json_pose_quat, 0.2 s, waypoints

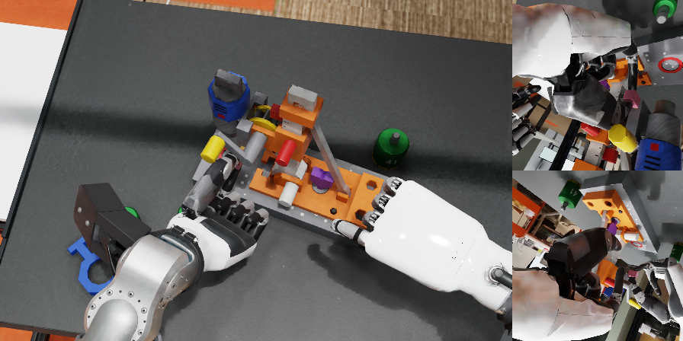R 313 -99 130, 32 56 -76, 14 77 62, 28, tips 11 83 183, 0 126 183, -11 82 116, -28 85 117, -46 87 119. L 390 31 112, 96 -27 -6, 6 -1 100, 15, tips 6 -88 181, -4 -120 178, -16 -84 118, -33 -83 117, -51 -87 118. Camera 93 -33 765, 40 6 -91, 14 -99 0
{"right": {"position": [0.313, -0.099, 0.130], "rotation": [0.133, 0.119, 0.931, 0.317], "gripper": 0.028, "thumb": [0.011, 0.083, 0.183], "index": [0.000, 0.126, 0.183], "middle": [-0.011, 0.082, 0.116], "ring": [-0.028, 0.085, 0.117], "little": [-0.046, 0.087, 0.119]}, "left": {"position": [0.390, 0.031, 0.112], "rotation": [0.547, 0.579, 0.442, 0.412], "gripper": 0.015, "thumb": [0.006, -0.088, 0.181], "index": [-0.004, -0.120, 0.178], "middle": [-0.016, -0.084, 0.118], "ring": [-0.033, -0.083, 0.117], "little": [-0.051, -0.087, 0.118]}}

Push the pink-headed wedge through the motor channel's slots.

{"right": {"rotation": [0.134, 0.118, 0.932, 0.317], "gripper": 0.035, "thumb": [0.010, 0.084, 0.183], "index": [0.000, 0.125, 0.182]}, "left": {"position": [0.386, 0.032, 0.113], "rotation": [0.547, 0.580, 0.441, 0.412], "gripper": 0.021, "index": [-0.004, -0.119, 0.178]}}
